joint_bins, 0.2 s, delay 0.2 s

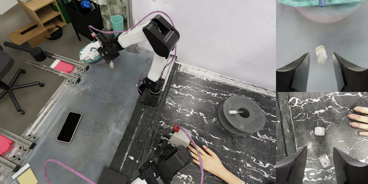R joints 57 77 45 -12 -19 -17, 154 11 108, 10 74 -67, 99 -14 -1, 46. L joints 169 82 45 -14 8 9, -330 388 73, -58 26 -78, 39 92 2, 41. Camera 76 -138 778, -19 46 -87, 93 37 -1

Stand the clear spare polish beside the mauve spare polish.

116 78 112 100 129 133 133 129 128 127 129 128 129 88
